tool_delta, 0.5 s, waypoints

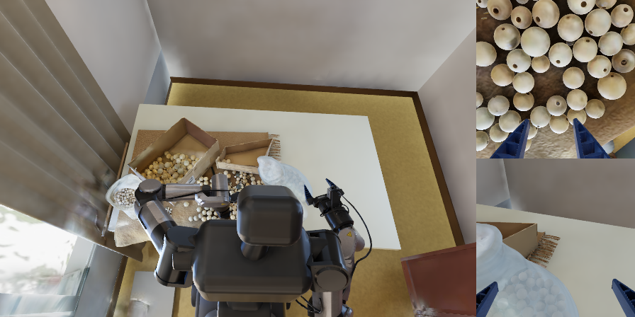R 356 1079 429, -27 28 92, 96 -2 29, 101. L -81 1245 336, -4 100 -4, 57 -2 -82, 38. Camera 1315, 1 89 46, 100 -1 0

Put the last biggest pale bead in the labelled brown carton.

L513565512501506516499
